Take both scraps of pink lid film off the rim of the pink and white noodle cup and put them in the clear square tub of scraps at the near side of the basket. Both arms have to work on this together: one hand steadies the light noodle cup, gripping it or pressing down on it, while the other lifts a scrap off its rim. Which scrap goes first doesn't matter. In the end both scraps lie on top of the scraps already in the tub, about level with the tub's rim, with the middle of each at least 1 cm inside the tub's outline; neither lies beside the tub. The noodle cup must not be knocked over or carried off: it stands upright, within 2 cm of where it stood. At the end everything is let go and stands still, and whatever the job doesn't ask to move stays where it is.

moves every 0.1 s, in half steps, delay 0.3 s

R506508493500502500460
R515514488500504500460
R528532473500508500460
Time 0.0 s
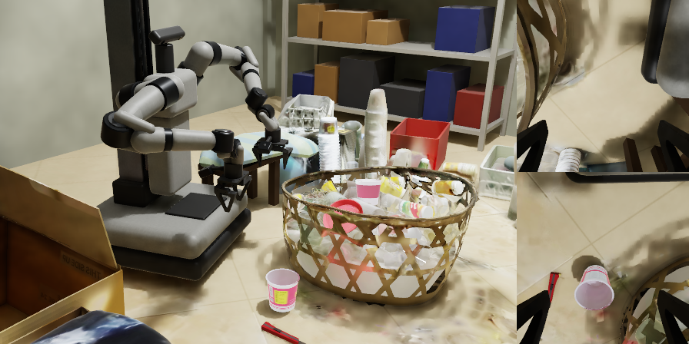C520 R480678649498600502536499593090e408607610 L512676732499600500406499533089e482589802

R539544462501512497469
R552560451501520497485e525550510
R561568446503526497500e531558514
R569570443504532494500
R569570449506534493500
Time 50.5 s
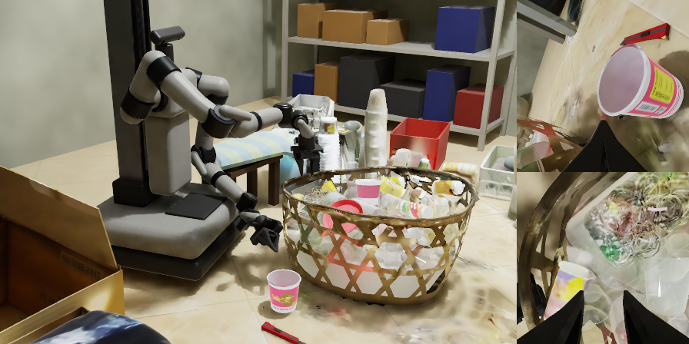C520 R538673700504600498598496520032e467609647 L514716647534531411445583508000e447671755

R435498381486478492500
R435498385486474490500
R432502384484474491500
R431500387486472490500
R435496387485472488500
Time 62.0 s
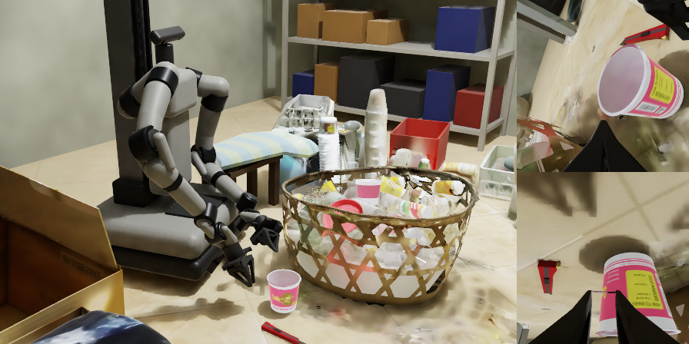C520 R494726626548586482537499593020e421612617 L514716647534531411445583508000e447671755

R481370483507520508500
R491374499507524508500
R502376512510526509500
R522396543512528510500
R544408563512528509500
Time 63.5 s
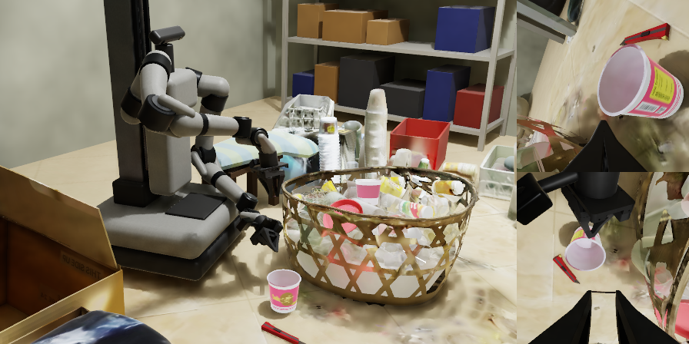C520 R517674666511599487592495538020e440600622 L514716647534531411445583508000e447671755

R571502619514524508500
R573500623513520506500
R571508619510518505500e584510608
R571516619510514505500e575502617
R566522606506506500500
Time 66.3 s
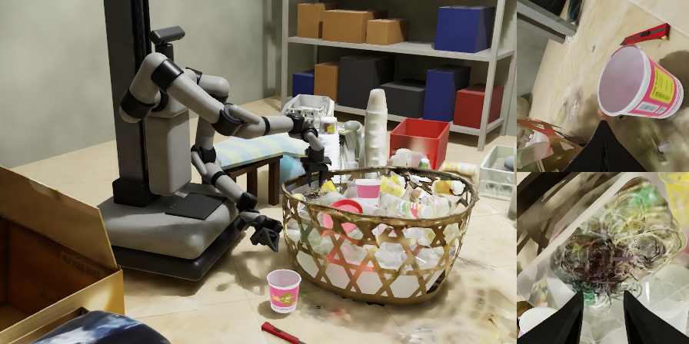C520 R549688716500600501600500510033e476614670 L514716647534531411445583508000e447671755

R500480500
R499460498
R499440498
R498440494
R497448497
R498464494e502464495
R498474494e502466499
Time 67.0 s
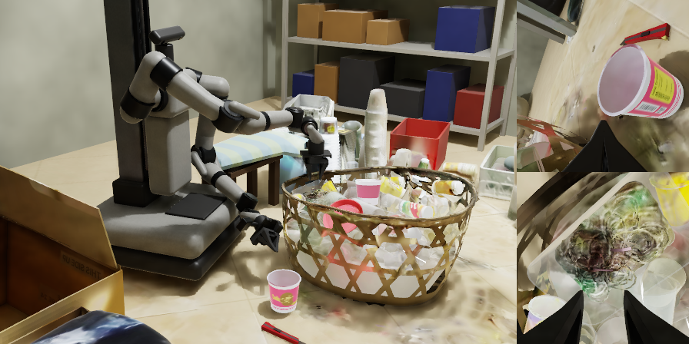C520 R549678717501600500599499511033e476610668 L514716647534531411445583508000e447671755

R502484493
R500496494
R496502495
R497502497
R497502497
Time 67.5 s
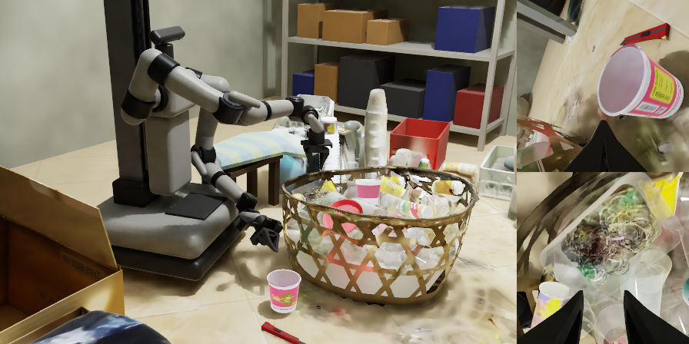C520 R550672717501600501599499511033e477605668 L514716647534531411445583508000e447671755

R497502497
hold
hold
hold
hold
hold
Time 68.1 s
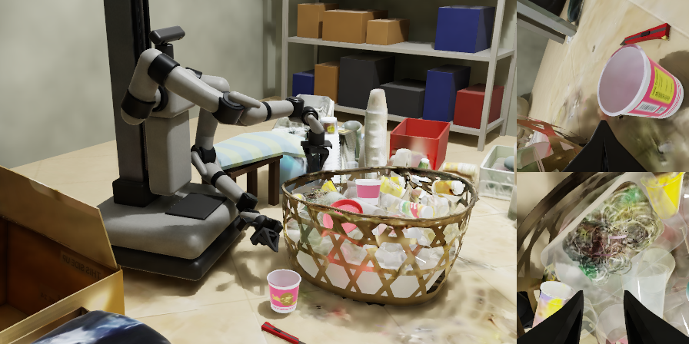C520 R550673716500600501599500510033e477605667 L514716647534531411445583508000e447671755

hold
hold
hold
hold
hold
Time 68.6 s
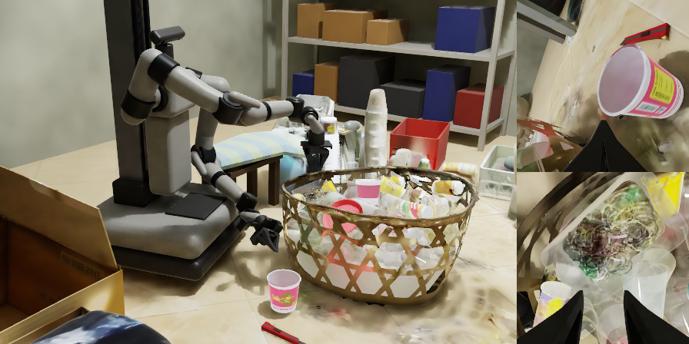C520 R549673716500600501600500510033e477605667 L514716647534531411445583508000e447671755

hold
hold
hold
hold
hold
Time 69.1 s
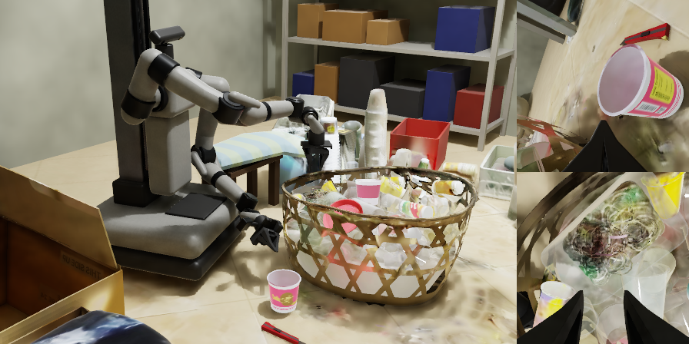C520 R549673716500600501599500510033e477605667 L514716647534531411445583508000e447671755

done
